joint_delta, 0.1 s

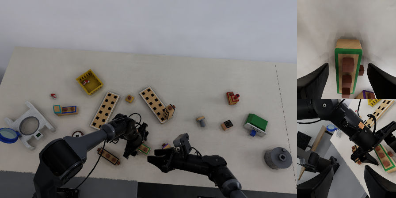R joints 19 74 -22 -84 -55 101, 179 -57 176, 17 91 -38, 50 -41 -76, 55. L joints -39 118 -69 -21 45 -89, 240 8 23, -13 -22 -97, 89 -45 -2, 66. Camera 71 -36 966, 39 2 -92, 6 -100 0

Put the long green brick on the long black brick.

R500500500500500500501 L499500506498486510501
